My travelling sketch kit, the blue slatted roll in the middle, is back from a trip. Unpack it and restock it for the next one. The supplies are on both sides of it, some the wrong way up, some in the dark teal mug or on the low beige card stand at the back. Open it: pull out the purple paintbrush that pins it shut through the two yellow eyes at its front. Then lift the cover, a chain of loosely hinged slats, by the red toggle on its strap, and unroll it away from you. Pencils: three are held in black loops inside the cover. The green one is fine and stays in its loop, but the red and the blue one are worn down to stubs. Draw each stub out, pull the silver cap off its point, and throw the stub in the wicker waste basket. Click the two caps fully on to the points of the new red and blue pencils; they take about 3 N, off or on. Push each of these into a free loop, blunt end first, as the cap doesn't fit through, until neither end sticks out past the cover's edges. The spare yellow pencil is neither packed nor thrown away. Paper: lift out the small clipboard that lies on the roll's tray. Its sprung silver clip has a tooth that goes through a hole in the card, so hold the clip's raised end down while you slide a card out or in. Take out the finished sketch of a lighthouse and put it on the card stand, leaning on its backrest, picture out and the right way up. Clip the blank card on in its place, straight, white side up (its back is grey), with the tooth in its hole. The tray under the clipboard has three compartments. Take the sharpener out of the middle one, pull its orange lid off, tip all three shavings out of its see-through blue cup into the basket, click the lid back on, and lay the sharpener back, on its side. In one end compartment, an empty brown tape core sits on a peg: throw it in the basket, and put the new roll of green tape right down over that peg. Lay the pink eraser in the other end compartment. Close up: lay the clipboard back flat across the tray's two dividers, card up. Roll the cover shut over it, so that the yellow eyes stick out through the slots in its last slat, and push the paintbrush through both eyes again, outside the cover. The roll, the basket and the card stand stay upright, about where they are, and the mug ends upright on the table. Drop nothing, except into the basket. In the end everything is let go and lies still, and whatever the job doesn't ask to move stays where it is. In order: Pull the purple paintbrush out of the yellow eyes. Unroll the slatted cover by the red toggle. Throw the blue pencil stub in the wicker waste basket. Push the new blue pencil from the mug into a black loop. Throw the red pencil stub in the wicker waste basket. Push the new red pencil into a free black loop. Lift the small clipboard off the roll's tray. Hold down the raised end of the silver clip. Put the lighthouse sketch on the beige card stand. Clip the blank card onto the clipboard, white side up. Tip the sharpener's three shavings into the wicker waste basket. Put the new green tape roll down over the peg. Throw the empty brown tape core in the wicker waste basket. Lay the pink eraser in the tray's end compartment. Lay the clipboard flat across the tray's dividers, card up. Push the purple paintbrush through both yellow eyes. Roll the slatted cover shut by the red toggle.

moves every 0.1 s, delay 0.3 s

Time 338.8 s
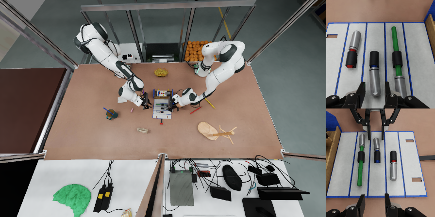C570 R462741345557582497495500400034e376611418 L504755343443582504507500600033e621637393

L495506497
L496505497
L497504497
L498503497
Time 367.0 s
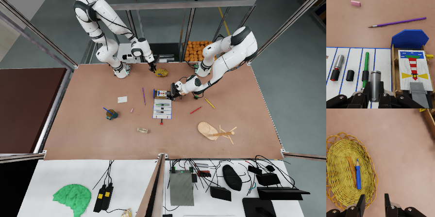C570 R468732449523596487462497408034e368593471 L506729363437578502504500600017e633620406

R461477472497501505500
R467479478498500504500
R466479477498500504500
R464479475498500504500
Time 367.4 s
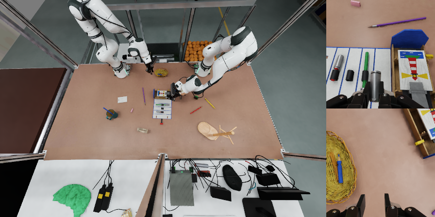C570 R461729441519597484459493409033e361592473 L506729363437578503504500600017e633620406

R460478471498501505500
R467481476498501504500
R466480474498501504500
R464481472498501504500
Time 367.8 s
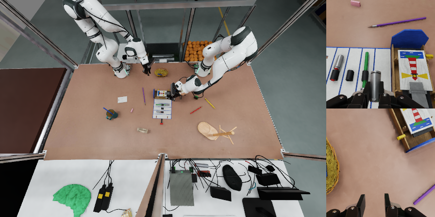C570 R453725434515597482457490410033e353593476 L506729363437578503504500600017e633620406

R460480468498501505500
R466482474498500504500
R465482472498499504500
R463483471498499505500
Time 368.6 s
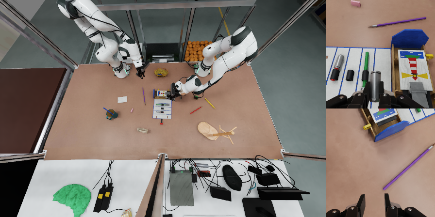C570 R438719419508598481453487413033e344595480 L506729363437578502504500600017e633620406

R459484469501500506500
R466485475501499504500
R467484473501499504500
R467483471501499505500
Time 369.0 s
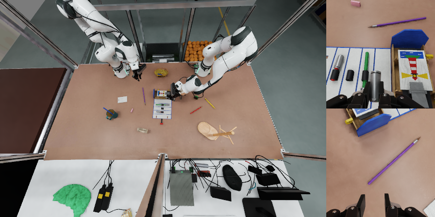C570 R430717410504598481451485414033e342595482 L506729363437578503504500600017e633620406

R463482467502500506500
R470483473501500505500
R470484472502500505500
R469485470502499505500
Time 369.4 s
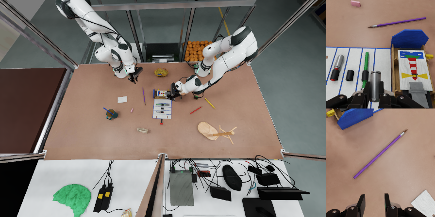C570 R420716401500599483449485415033e341596483 L506729363437578503504500600017e633620406

R465486466503499506500
R471488472502499505500
R471489470503499506500
R470491469504500507500
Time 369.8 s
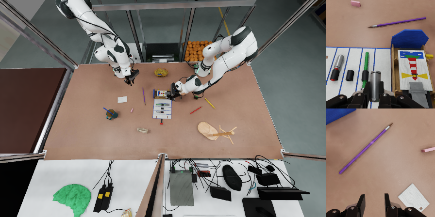C570 R411713393497599484448485416033e342596483 L506729363437578503504500600017e633620406

R466492464504500507500
R473494469504499506500
R472495468505499506500
R471496467505499507500
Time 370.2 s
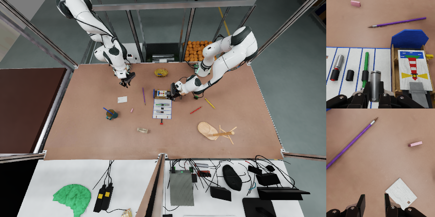C570 R403711386493599485446484417033e343595482 L506729363437578503504500600017e633620406

R466495463506500507500
R473496469505499506500
R472496467506499505500
R470497466506499504500
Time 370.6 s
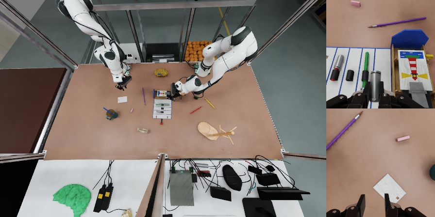C570 R395711377490599487445484418033e346594478 L506729363437578503504500600017e633620406

R466497463507500504500
R472497470506499504500
R472498469507499503500
R472500468508499503500
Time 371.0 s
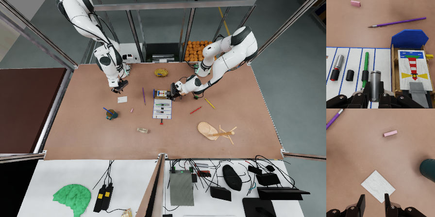C570 R387711369488599491443486419033e349593472 L506729363437578503504500600017e633620406

R469500465508499502500
R476500471507499502500
R476500470508500501500
R477501470509500500500
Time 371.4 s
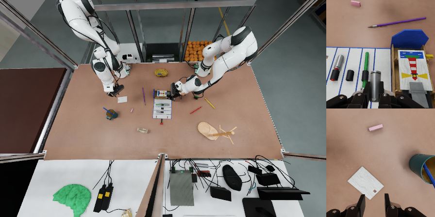C570 R377711360485599494442487420033e352592466 L506729363437578503504500600017e633620406

R473501466509500500500
R479500472508500500500
R478501470508500500500
R478502469509500499500
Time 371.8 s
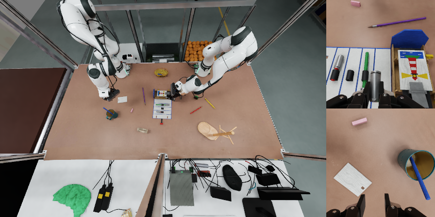C570 R370712353484599498441489420033e356593459 L506729363437578503504500600017e633620406

R477502467509500498500
R480501471508499498500
R483501473507499499500
R487501477507499498500
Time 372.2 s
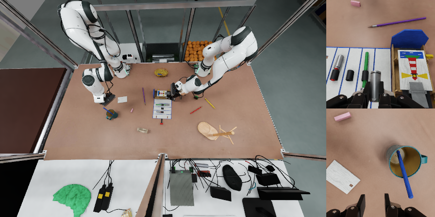C570 R361713344483598503439492422033e360594449 L506729363437578503504500600017e633620406

R491500480507499498500
R492500483506499497500
R494500485506499497500
R496499488505498497500
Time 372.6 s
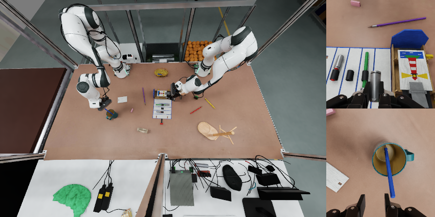C570 R354714337481598507437493422033e363596441 L506729363437578503504500600017e633620406

R497499489505498497500
R498499490505498496500
R499499491505498496500
R498499491505498496500
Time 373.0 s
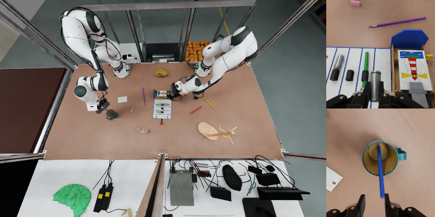C570 R351714333480598508437494423033e364598437 L506729363437578503504500600017e633620406

R500499493505498496500
R503499495504498496500
R505499496504498496500
R506498497504498496500
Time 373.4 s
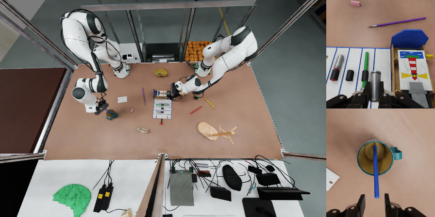C570 R349714331480598510436495423033e365599435 L506729363437578503504500600017e633620406

R506498498504498496500
R506498498504498496500
R504498498503498496500
R503499498502498498500
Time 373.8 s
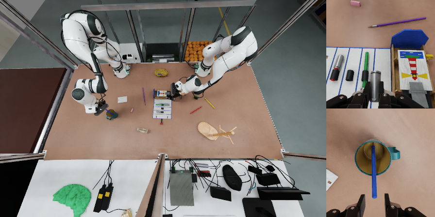C570 R349714331481598511436496423033e365600433 L506729363437578503504500600017e633620406

R502500499
hold
hold
hold
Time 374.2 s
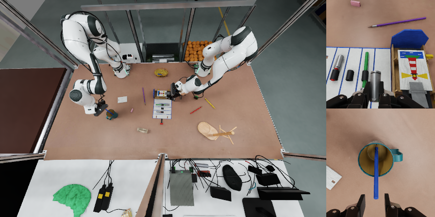C570 R349714330483598513438500422033e366600432 L506729363437578503504500600017e633620406

hold
hold
hold
R499510501499501499500
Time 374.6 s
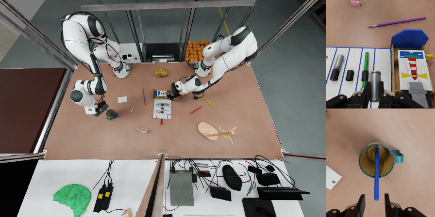C570 R350714330483598513438500422033e366601431 L506729363437578503504500600017e633620406

R498521501
R496534503498501498500
R494545504
R493546505498501499500
R494541506
R496530505499500500500
R498521503
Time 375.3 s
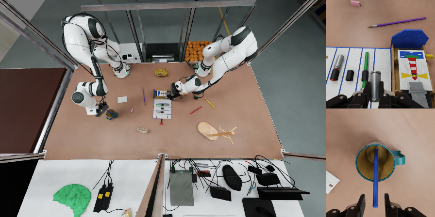C570 R349722331485598513437501423033e366602429 L506729363437578503504500600017e633620406

R499513503499500500500
R500510503
R500507502
R500505502
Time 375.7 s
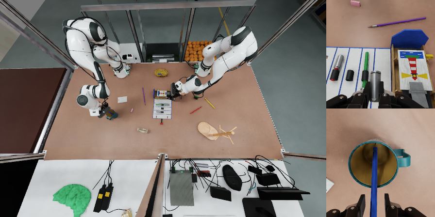C570 R347731332484598515436501423033e367604425 L506729363437578503504500600017e633620406

R501505502
R501505501
R501505501498500500466
R501505501498500500466
R501504502498500500468
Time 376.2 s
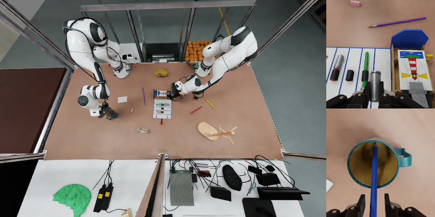C570 R346731332484598515436502423033e367604425 L506729363437578503504500600017e633620406

R501502502498500500485
R501502502499500500490
R501502502499500500490
R501502502499500500490
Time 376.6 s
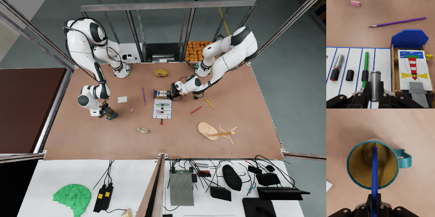C570 R347732332484598514436501423010e367604425 L506729363437578503504500600017e633620406

R501502502
R501502502
R501502502
R501502502
R501495502
R501488503
R498474504
R496460506
R492439510
R488422515
R492412519500497499490
R494431516499497499490
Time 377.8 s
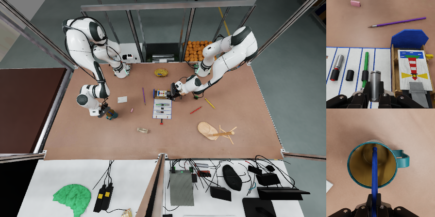C570 R347728332485598513436501423010e366602429 L506729363437578503504500600017e633620406

R500433519499494497490
R511438524498490493490
R523438529498485489490
R538441532497483485490
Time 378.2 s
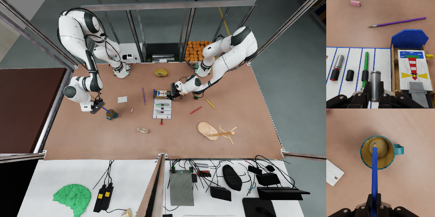C570 R347707334489599511437501422010e361597440 L506729363437578503504500600017e633620406

R550447535496483482490
R553462533496486482490
R553476531497489483490
R552486528498491484490
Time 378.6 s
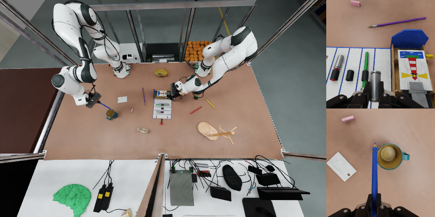C570 R355691339500600506450505413010e357594451 L506729363437578503504500600017e633620406

R536493521499494489490
R535496517498494489490
R539497514497494488490
R546497514497493486490
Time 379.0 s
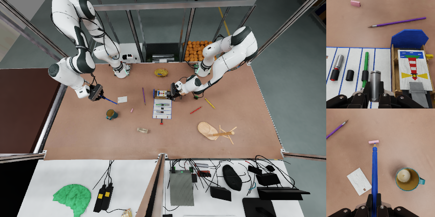C570 R370686345516599504460510409010e354593459 L506729363437578503504500600017e633620406

R536496514497495489490
R537497515497495489490
R540498515497494487490
R547499517496493485490
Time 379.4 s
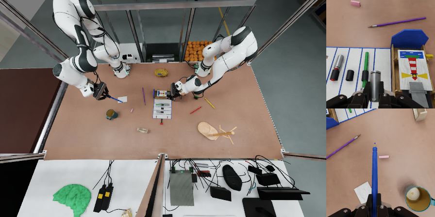C570 R381688347527596503466513407010e354592461 L506729363437578503504500600017e633620406

R536497515497495489490
R536500515497495489490
R539502516497495488490
R545505517496494487490
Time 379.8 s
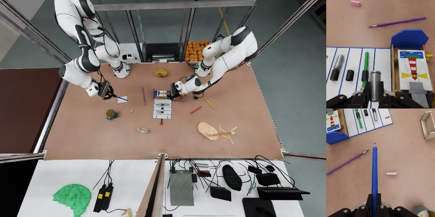C570 R393690349538592503472514405010e354592462 L506729363437578503504500600017e633620406

R534503515497495490490
R534506516496495492490
R536509515496496493490
R542512516495496493490
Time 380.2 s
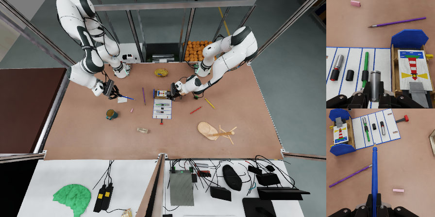C570 R403693351548588502477515404010e354592462 L506729363437578503504500600017e633620406

R534509515497497495490
R533513514497497495490
R534516513497496495490
R537521512496496494490
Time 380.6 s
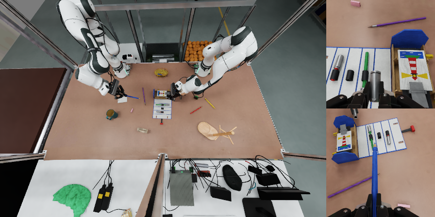C570 R413698354553585500481512403010e355592461 L506729363437578503504500600017e633620406

R529518510497496496490
R531522509497496496490
R533524508497496496490
R538527508496496495490
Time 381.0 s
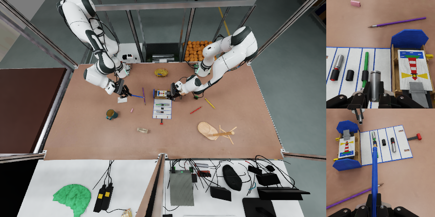C570 R422703358558582499484510402010e356592460 L506729363437578503504500600017e633620406

R530522507497497497490
R532524507497496497490
R534524507497496496490
R539526508496496495490
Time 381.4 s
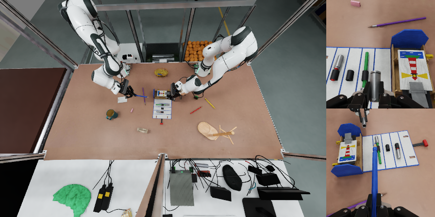C570 R430710360561579497486507401010e360593457 L506729363437578503504500600017e633620406

R531521507497496497490
R533523507497496497490
R536523507497496496490
R540524506496496495490
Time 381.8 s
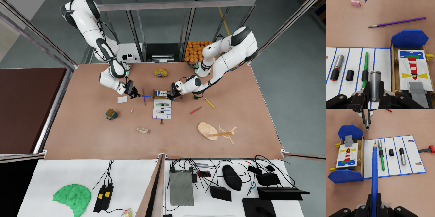C570 R439718363565576496488505401010e365594453 L506729363437578503504500600017e633620406

R533519502497496496490
R534516499497496497490
R534512496497497497490
R534509496497497497490
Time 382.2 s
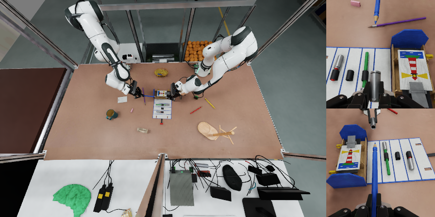C570 R446725367568573496491503400010e371595449 L506729363437578503504500600017e633620406

R531507496498498498490
R529503495498498498490
R527500494
R525497493
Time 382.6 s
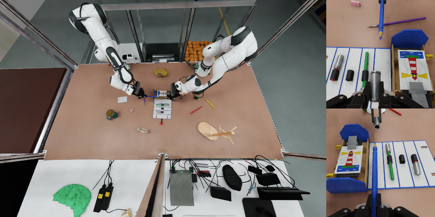C570 R452730368569572496492502400010e376597445 L506729363437578503504500600017e633620406

R524497494
R524497494
R524497495
R524497495
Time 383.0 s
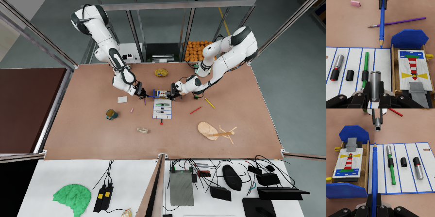C570 R456731367570572495492501400010e378598444 L506729363437578503504500600017e633620406

R521497495
R518497495
R515497495
R514497495
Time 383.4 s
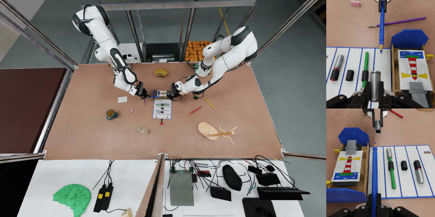C570 R458731367570571495493501400010e379598443 L506729363437578503504500600017e633620406

R512498496
R508499497
R504500498
hold
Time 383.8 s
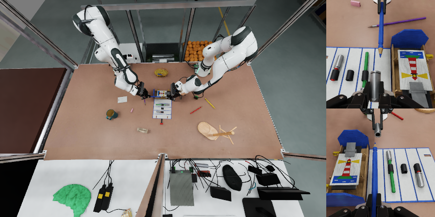C570 R461730367570571495493500400010e380599443 L506729363437578503504500600017e633620406

hold
R498499500
R499498501
R500498502
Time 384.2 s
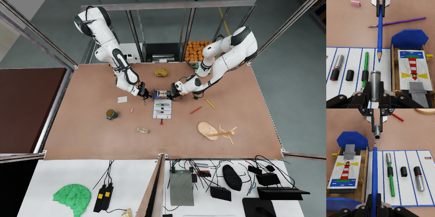C570 R463730366570571495494500400010e382600442 L506729363437578503504500600017e633620406

R500498503
R500498503
R500498503
R500498502
R500498502
R502499501 L497500500
R504500500500500498490 L495500500
R506501499 L493500500
